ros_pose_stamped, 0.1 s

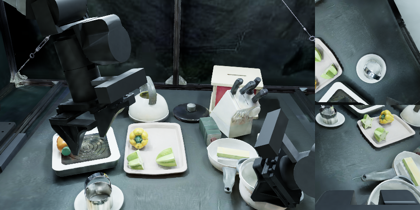R -146 -168 41, 43 66 -61, 89 -41 19, 7. L -126 162 142, -13 -23 -96, -87 49 0, 69. Camera -599 -5 474, 88 6 -47, 7 -100 0
right_pose: {position: {x: -0.1460, y: -0.1683, z: 0.0407}, orientation: {x: -0.733, y: -0.519, z: -0.409, w: 0.163}}
right_gripper: {position: 0.0071}
left_pose: {position: {x: -0.1259, y: 0.1618, z: 0.1417}, orientation: {x: 0.498, y: -0.856, z: 0.068, w: 0.118}}
left_gripper: {position: 0.0688}

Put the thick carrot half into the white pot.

right_pose: {position: {x: -0.1494, y: -0.1597, z: 0.0970}, orientation: {x: -0.738, y: -0.510, z: -0.402, w: 0.184}}
right_gripper: {position: 0.0000}
left_pose: {position: {x: -0.0646, y: 0.2106, z: 0.1343}, orientation: {x: 0.346, y: -0.924, z: 0.054, w: 0.156}}
left_gripper: {position: 0.0681}
